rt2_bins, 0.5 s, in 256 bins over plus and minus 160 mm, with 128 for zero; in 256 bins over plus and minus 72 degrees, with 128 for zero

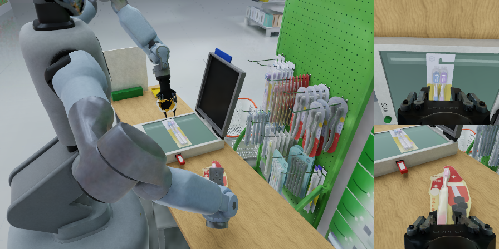R 366 -314 484, 38 67 -64, 87 -50 0, 30. L 403 147 546, -2 -44 -90, 100 -4 -1, 42. Camera -36 -909 1229, 38 75 -54, 89 -45 0

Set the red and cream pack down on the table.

0 128 128 127 128 128 128 255 128 128 128 128 128 128 153
